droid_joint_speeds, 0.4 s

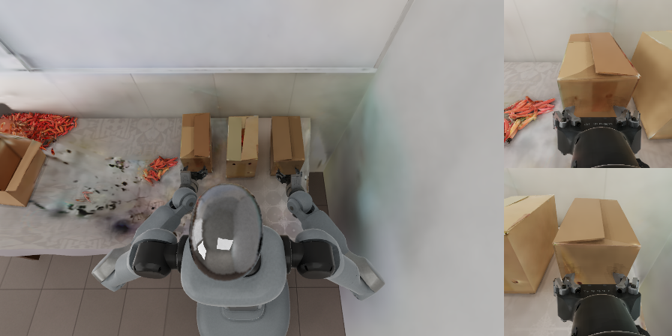R joints -77 49 7 121 50 -31 36, 479 -221 102, 82 5 -57, 6 -100 0, 80. L joints 77 -48 -8 -121 -58 28 -47, 492 231 103, 82 2 -57, 3 -100 0, 82. Camera -127 -45 1298, 45 0 -89, 0 -100 0

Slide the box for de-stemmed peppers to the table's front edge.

[-0.12, -0.20, -0.08, 0.13, 0.10, 0.19, 0.13, 0.22, 0.06, 0.25, -0.05, -0.39, -0.33, 0.01, -0.33, 0.19]
